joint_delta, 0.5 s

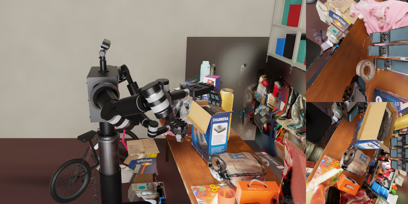R joints 49 39 -32 -125 26 55 88, 516 -233 471, 3 8 -100, -98 18 -1, 114, tips -112 -40 144, -161 -173 131, -136 -196 131, -109 -214 123. L joints -115 -96 -36 50 73 -100 89, 521 177 42, -2 8 -100, 30 95 7, 36, tips -109 64 132, -111 115 128, -78 123 130, -57 144 123. Torso joints 243. Base. Camera 101 -1651 1027, 11 93 -34, 99 -11 0

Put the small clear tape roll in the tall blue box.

Rt500500500i500500500m500501500r500500500 L511515511561503489542499t500500500i500501500m500500500r500500500 B500500500
